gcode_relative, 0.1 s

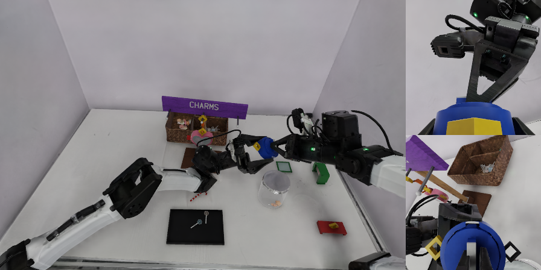R 323 -226 221, 63 60 -49, 32 -78 -54, 8. L 332 -204 198, -6 -88 48, -93 -13 -34, 68. Camera -163 -11 691, 75 0 -67, 2 -100 2

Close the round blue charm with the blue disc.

T1 G91 G1 X0.0 Y0.8 Z-0.2 A-0.7 B0.0 C-0.1 S0.0
T2 G91 G1 X1.3 Y-0.5 Z-1.7 A0.7 B0.4 C0.3 S55.0
